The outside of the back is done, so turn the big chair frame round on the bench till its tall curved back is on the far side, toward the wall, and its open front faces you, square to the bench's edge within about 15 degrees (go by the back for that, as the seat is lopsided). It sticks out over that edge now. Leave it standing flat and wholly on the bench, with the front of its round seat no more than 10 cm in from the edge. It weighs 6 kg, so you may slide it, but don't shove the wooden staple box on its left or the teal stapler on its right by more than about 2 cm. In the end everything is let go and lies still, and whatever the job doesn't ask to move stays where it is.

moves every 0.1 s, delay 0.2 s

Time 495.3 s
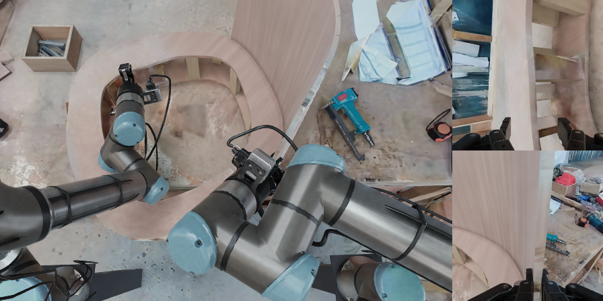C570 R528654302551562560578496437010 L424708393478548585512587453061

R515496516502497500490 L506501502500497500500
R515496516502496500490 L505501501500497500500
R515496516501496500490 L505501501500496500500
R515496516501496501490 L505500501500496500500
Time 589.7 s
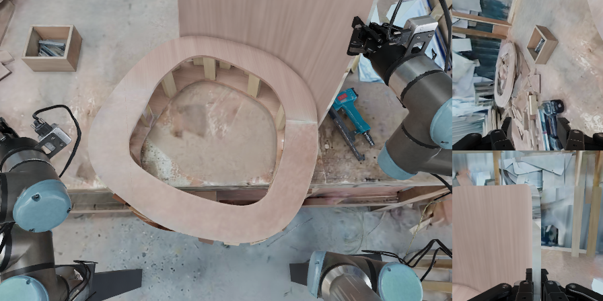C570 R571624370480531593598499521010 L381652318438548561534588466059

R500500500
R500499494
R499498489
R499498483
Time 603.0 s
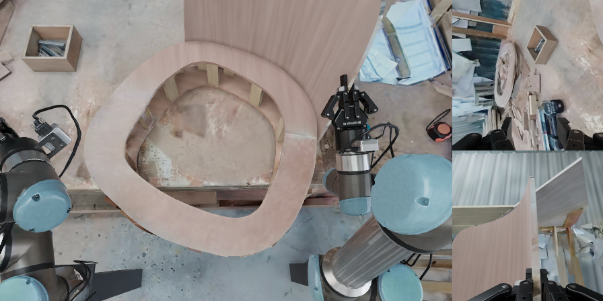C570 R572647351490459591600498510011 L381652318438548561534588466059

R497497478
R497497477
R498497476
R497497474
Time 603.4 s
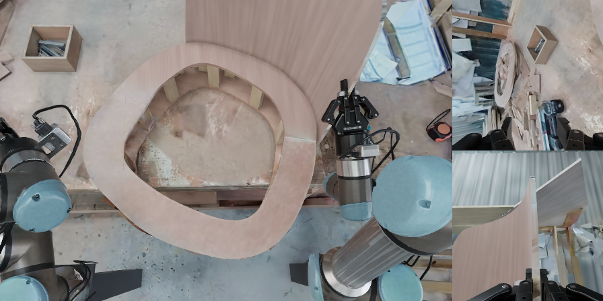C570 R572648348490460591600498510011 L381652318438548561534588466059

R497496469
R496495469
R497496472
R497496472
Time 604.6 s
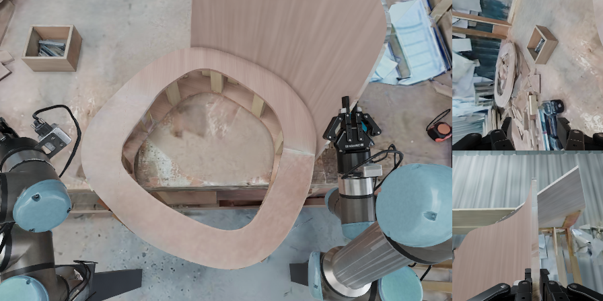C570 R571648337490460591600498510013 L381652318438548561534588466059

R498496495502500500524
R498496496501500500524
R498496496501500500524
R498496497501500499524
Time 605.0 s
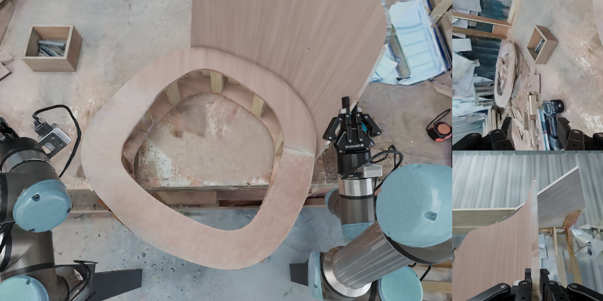C570 R571648337490460591600498510013 L381652318438548561534588466059

R498499499500500499519
R500500500500500500505
hold
hold
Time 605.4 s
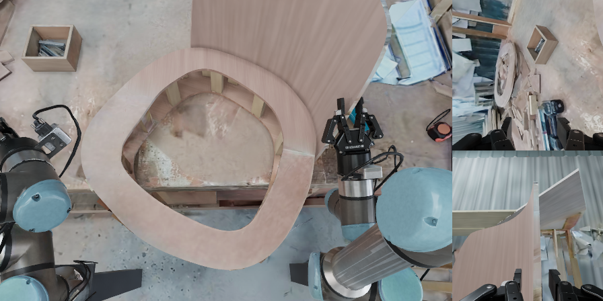C570 R571647336490459591600498510037 L381652318438548561534588466059

hold
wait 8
R501500502500502500488
R502500504501503501488
R502500505501504501487
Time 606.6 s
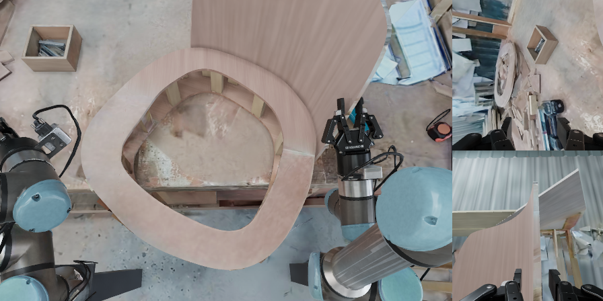C570 R571647336490459591600498510037 L381652318438548561534588466059

R502500505501504501490
R501500504501503501492
R501500502500502501495
R500500501500501501492
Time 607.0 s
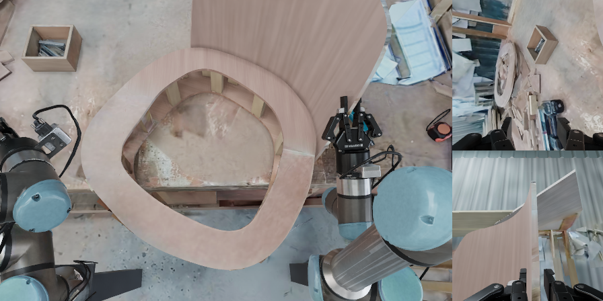C570 R571647337493458591600499507024 L381652318438548561534588466059

R500500501500501500493
R499500500500500500494
R499500500500500500495
R500500500500500500495
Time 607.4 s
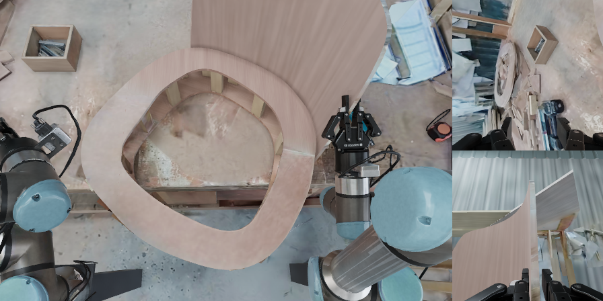C570 R572647337495458591600500506019 L381652318438548561534588466059

R500500500500500500495
R500499500500500500495
R500499500500500500495
R500499500500500500494
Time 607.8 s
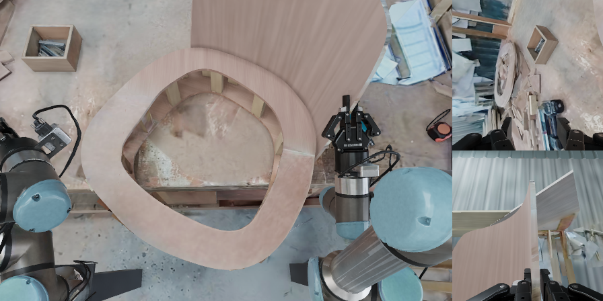C570 R571647338495458591600500505013 L381652318438548561534588466059

R500499500500500500495
R500499499500500500488
R500499499501500500488
R500499499501500500488
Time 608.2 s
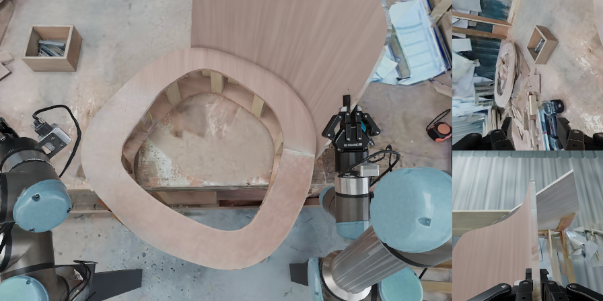C570 R571647338495458591600500505011 L381652318438548561534588466059

R499498499
R499498499
R499498499
R499497499
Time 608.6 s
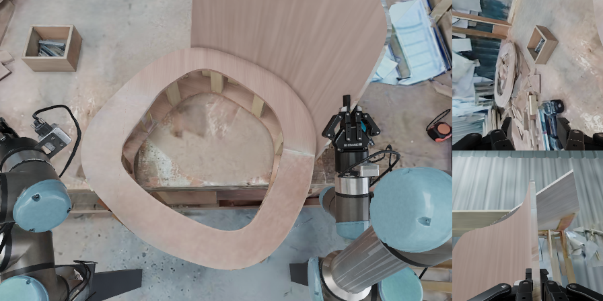C570 R572647338495458591600500505011 L381652318438548561534588466059

R499497499
R499497500
R499497501
R499497503501499500490
R500497504
R500498506501498500490
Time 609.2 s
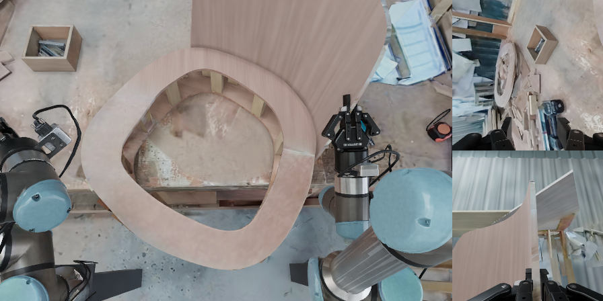C570 R571647338495458591600500505011 L381652318438548561534588466059

R501498507
R501499508
R501498509500498500490
R502498509
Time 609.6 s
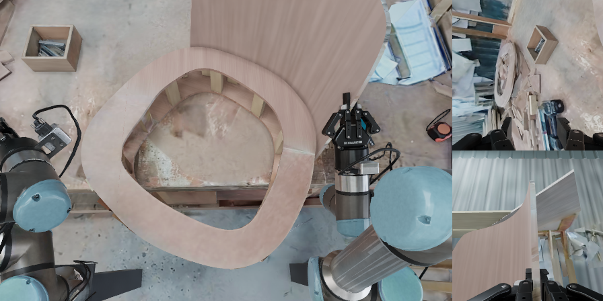C570 R571647339494458590600500506011 L381652318438548561534588466059

R502498509500498500490
R502498509
R500500500500500500490
hold
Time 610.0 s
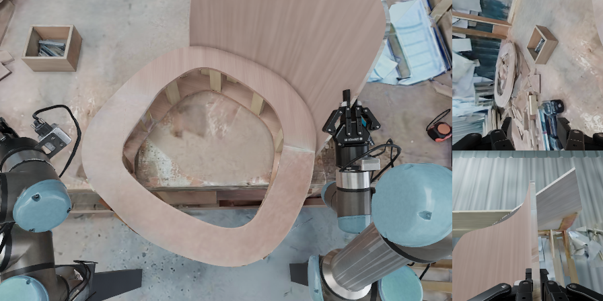C570 R572647341493458590600500507011 L381652318438548561534588466059

R499500494
R498500489
R497500484
R496500481
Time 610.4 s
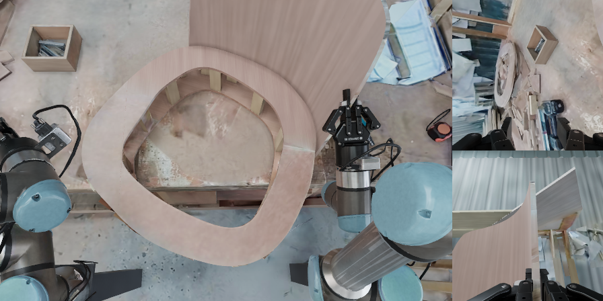C570 R572647341493458590600500507011 L381652318438548561534588466059

R496500484
R496500488
R496500489
R496501492
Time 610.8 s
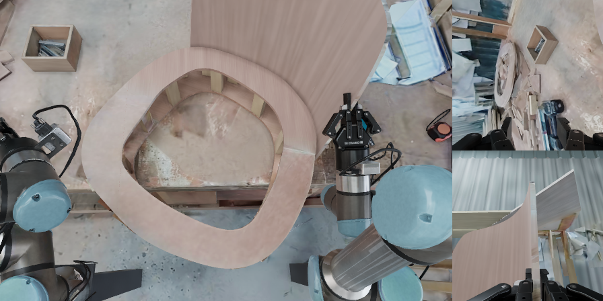C570 R572647338494458590600500507011 L381652318438548561534588466059

R497501495
R497500496
R497500496
R497500497
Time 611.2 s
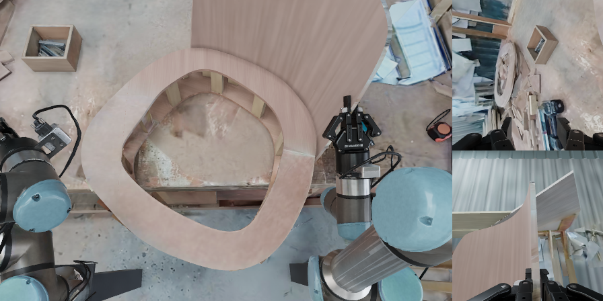C570 R572647337494458590600500506012 L381652318438548561534588466059

R497500498
R497500499
R497500499
R498500499
R498500499500499500514
R498500499500499500506
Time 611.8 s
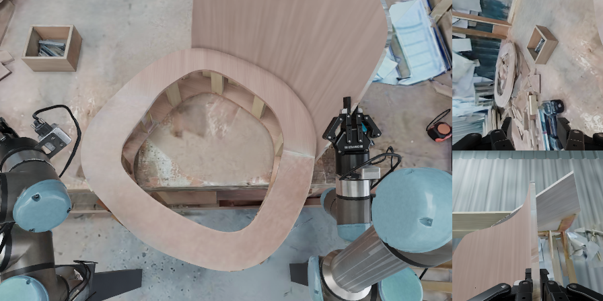C570 R571647336494458590600500506012 L381652318438548561534588466059

R498500499500499500506
R498500499500499500506
hold
hold
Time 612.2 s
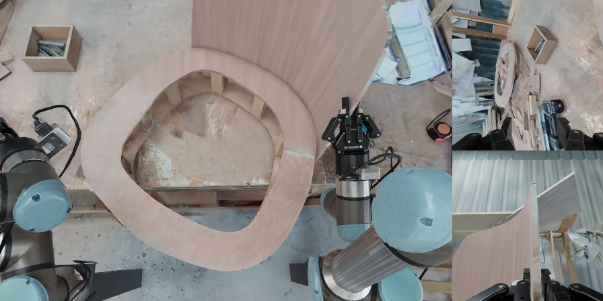C570 R571647336493457590600500507018 L381652318438548561534588466059

hold
hold
hold
hold
hold
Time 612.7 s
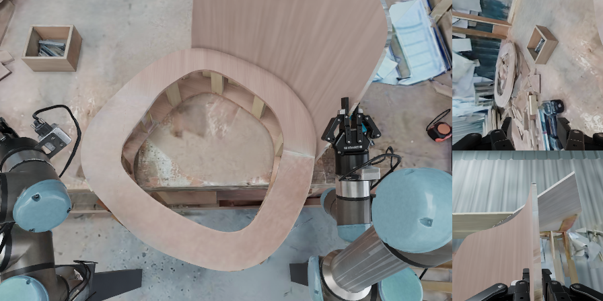C570 R571647336493457590600500507018 L381652318438548561534588466059

hold
hold
R499500501500500500512
R499500501500500500512
R499500505500500500515
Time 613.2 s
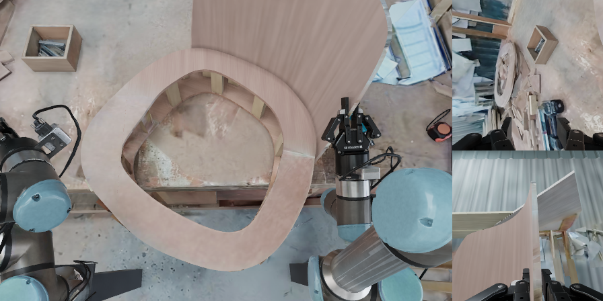C570 R571647336493458590600500507018 L381652318438548561534588466059

R498500508500500500515
R498501512500500500506
R498501515
R498501516
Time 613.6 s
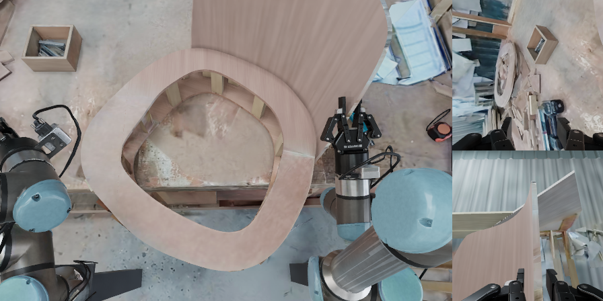C570 R571647337493458590600500507031 L381652318438548561534588466059

R498501516500499500500
R498501514
R498501513
R498501511
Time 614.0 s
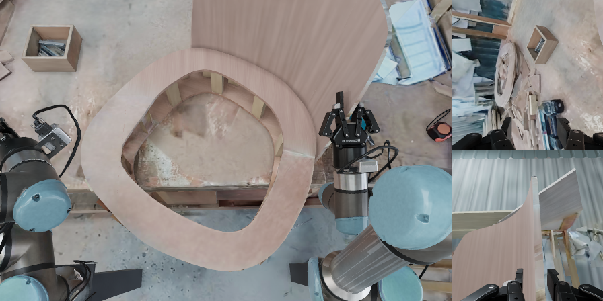C570 R570647340493458590600500507033 L381652318438548561534588466059

R498501510
R499500509
R500501509499498500500
R501501509
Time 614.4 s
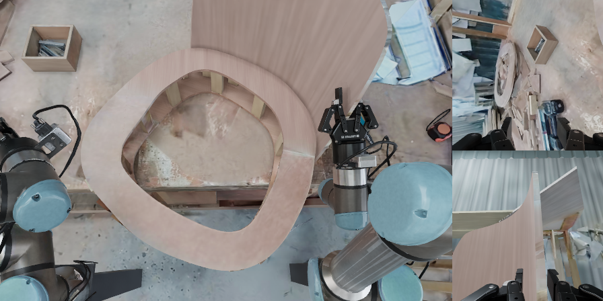C570 R570647343493457590600500508033 L381652318438548561534588466059

R501501509
R500500500500500500500
hold
hold
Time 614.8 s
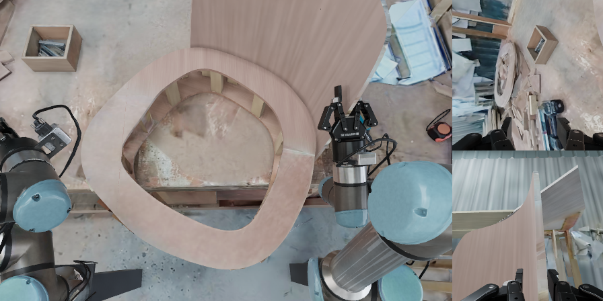C570 R570647344492457590600500509033 L381652318438548561534588466059

hold
hold
hold
hold
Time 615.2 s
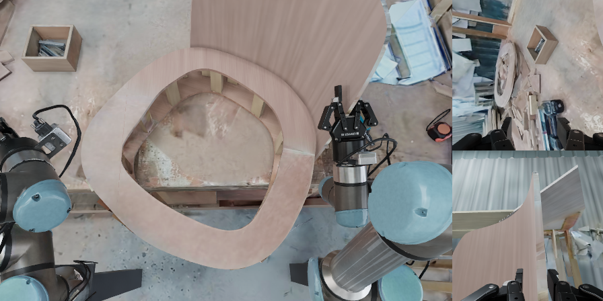C570 R570647344492457590600500509033 L381652318438548561534588466059

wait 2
R501501498500501500495
R502501496500501500495
R503501493500502500489
R504501490500503500489
R505500489499504500489
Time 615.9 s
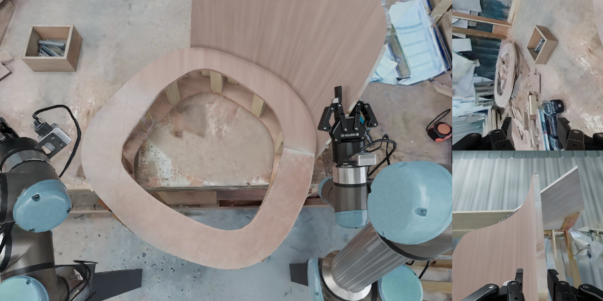C570 R570647343493457590600500508031 L381652318438548561534588466059

R505500488500504500490
R504499489500503500495
R503499491
R502499494
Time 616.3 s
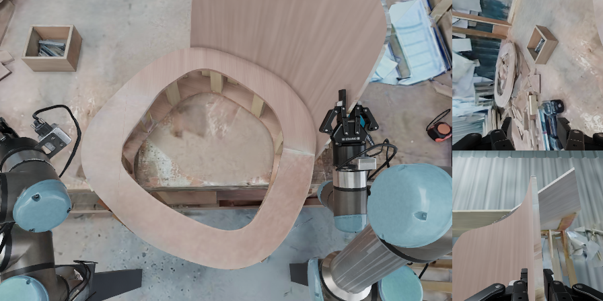C570 R571647341495458591600500505021 L381652318438548561534588466059

R501499496
R501499498
hold
hold
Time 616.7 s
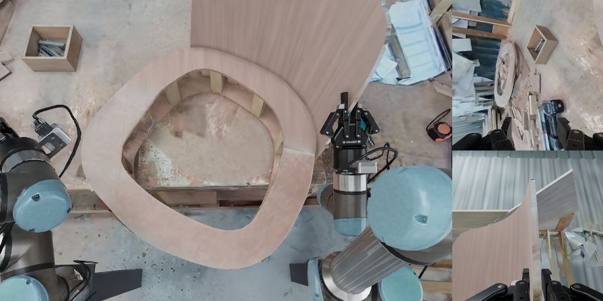C570 R571647339496458591600500504018 L381652318438548561534588466059

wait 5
R500500500500501500495
R500500500500501500495
R500500500500501500495
hold
hold
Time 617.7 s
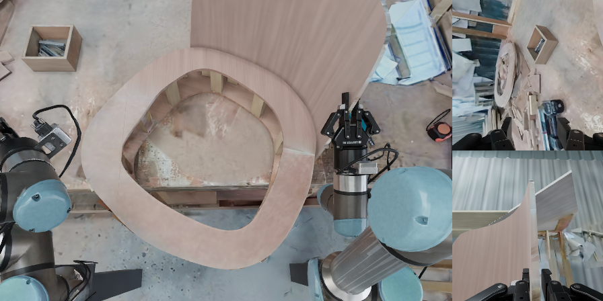C570 R572647339497457590600500504016 L381652318438548561534588466059

hold
hold
hold
hold
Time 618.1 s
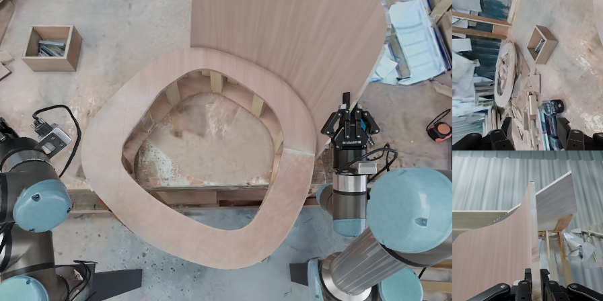C570 R572647339497457590600500503013 L381652318438548561534588466059

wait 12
R500500500500500500486
R500500500500500500486
R500500500500500500486
hold
R500500500500500500489
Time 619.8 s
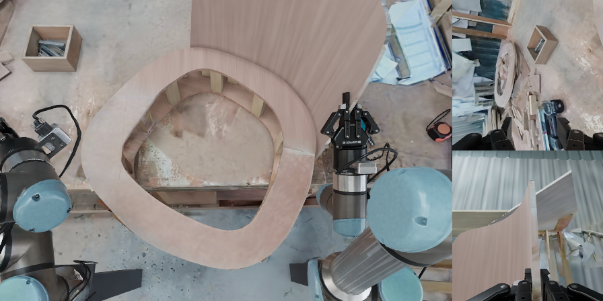C570 R572647339497458590600500503012 L381652318438548561534588466059

R500500500500500500489
R500500500500500500489
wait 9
R499499500
R499498499
R499498499
R499497499
R499497499
R499496499
